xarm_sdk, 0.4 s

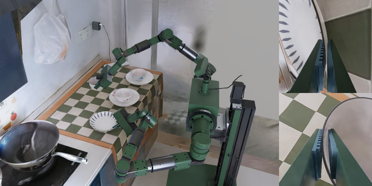R 787 -119 106, 66 3 -75, 27 -94 19, 8. L 573 170 32, 65 -28 -71, -65 28 -71, 4. Base. Head -7 39. Camera 144 1452 1198, 18 -81 -56, -98 -21 0
right.set_servo_cartesian([787.3, -119.2, 105.9, 165.6, -39.1, 25.0])
right.set_gripper_position(75)
left.set_servo_cartesian([573.2, 170.3, 31.9, -135.1, -0.1, -113.0])
left.set_gripper_position(39)
base.move(0.0, 0.0, 0.0)
head.move(-7.3, 39.0)

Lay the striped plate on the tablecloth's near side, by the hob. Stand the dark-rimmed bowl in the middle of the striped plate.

right.set_servo_cartesian([738.3, -30.5, 104.4, 165.7, -39.1, 32.3])
right.set_gripper_position(0)
left.set_servo_cartesian([573.0, 170.3, 24.7, -134.7, -0.3, -112.7])
left.set_gripper_position(214)
head.move(-7.3, 38.9)
